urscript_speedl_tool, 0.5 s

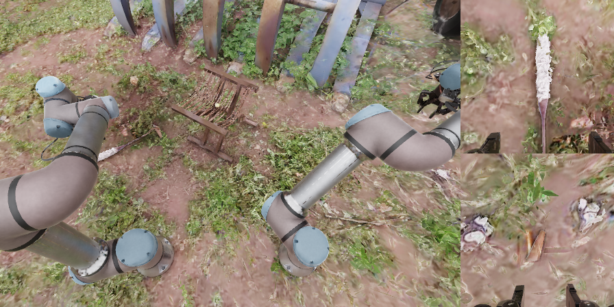R 836 853 699, 0 100 0, -78 1 63, 45. L -590 860 626, 2 99 14, -50 -11 86, 88. Camera 1075, -2 86 51, 100 2 0

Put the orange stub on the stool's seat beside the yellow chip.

speedl(in_tool([-0.001, 0.001, 0.035, 0.01, 0.01, 0.06]), a=5) # right
rq_move(124) # right
speedl(in_tool([0.000, 0.000, 0.000, 0.00, 0.00, 0.00]), a=5) # left
rq_move(1) # left
